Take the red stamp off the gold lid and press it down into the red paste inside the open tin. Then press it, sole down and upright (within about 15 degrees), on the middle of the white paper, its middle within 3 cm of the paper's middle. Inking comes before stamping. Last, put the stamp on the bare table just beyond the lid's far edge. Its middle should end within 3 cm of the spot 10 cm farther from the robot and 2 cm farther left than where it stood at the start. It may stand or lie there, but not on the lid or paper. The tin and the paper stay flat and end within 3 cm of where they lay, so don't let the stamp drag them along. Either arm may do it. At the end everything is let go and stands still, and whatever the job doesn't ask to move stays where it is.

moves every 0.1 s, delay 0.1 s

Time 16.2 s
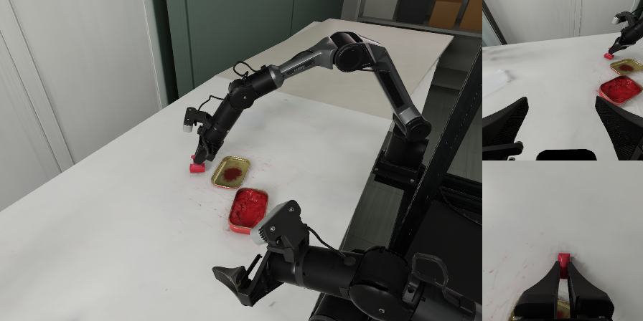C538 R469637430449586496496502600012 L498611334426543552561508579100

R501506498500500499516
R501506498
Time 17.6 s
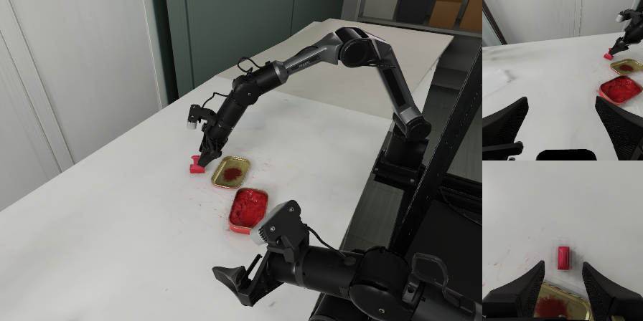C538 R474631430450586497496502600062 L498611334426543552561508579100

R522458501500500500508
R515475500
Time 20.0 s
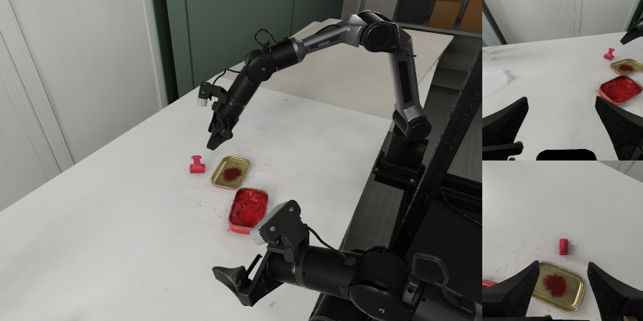C538 R479620430450586497496502600070 L498611334426543552561508579100

done
